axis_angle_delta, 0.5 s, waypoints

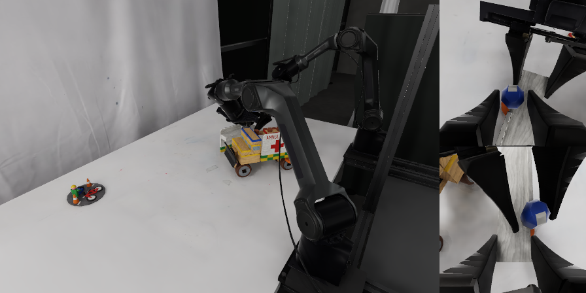R 376 -137 86, 20 58 -79, 93 -36 -3, 39. L 405 -107 101, -2 -69 -73, -100 2 0, 35. Camera -47 715 497, 50 -73 -47, -83 -56 0

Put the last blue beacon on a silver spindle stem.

right position: 0.0 0.0 0.0; gripper: 0.0
left position: -0.9 2.1 7.4; rotation: -0.19 -0.39 0.90 2.6; gripper: 3.6
